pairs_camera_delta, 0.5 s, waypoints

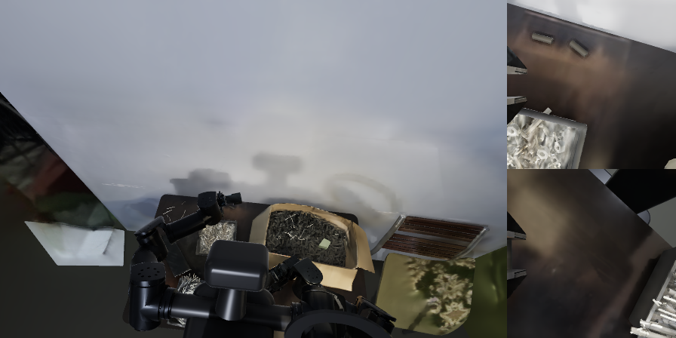R 62 513 1152, -34 67 66, -51 -72 48, 30. L -169 226 1361, 8 45 89, 19 87 -46, 23. Camera 1357, 3 -57 -82

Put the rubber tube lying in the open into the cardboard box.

R: position x=+39 y=-85 z=-18 rotation rx=+2.1 ry=+4.3 rz=+3.9 grip=-30 | L: position x=+4 y=-16 z=+11 rotation rx=+4.4 ry=-2.4 rz=-14.0 grip=+9
